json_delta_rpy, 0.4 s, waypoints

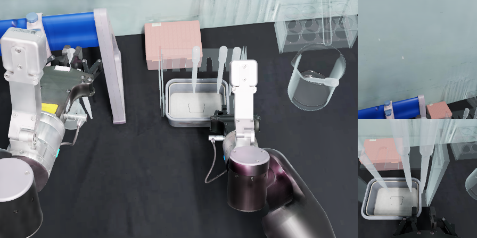R 588 -110 85, 77 -2 -63, -4 -100 -1, 23. L 544 142 361, 94 -18 -29, -18 -98 0, 8. Camera 85 10 1064, 45 -2 -89, -4 -100 0

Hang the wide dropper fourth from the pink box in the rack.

{"right": {"position": {"x": -48.4, "y": -79.2, "z": 33.4}, "rotation": {"roll": -1.1, "pitch": -26.4, "yaw": 2.4}, "grip": 0.35}, "left": {"position": {"x": 17.1, "y": -71.7, "z": 14.0}, "grip": 0.08}}
